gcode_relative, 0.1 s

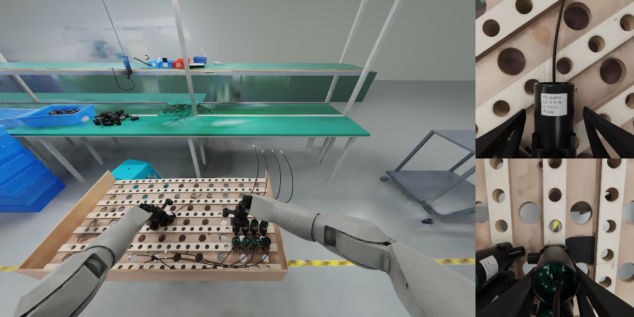R 591 63 87, -1 30 -95, 100 0 -1, 44. L 644 487 40, 32 -24 -92, -56 -83 3, 71. Base. Camera 157 59 927, 77 0 -64, 0 -100 0

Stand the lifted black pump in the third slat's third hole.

T1 G91 G1 X0.4 Y0.0 Z-2.3 A0.0 B0.0 C0.0 S32.8
T2 G91 G1 X-0.2 Y-0.6 Z-3.0 A0.1 B0.2 C0.1 S71.8
